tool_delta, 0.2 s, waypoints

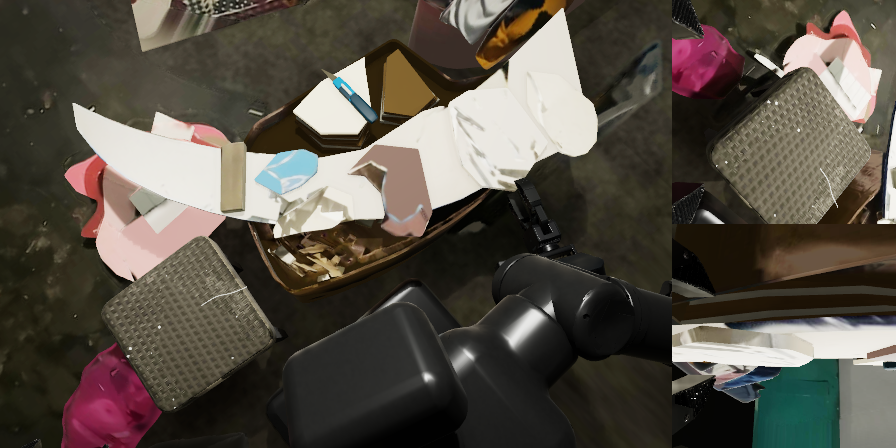R 428 1103 334, -29 21 93, -11 -98 19, 42. L -465 939 -190, 3 87 50, 100 1 -7, 82. Camera 1142, 0 98 22, 100 0 0

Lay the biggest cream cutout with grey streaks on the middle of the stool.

R500502503499500500501 L500500500500500500500
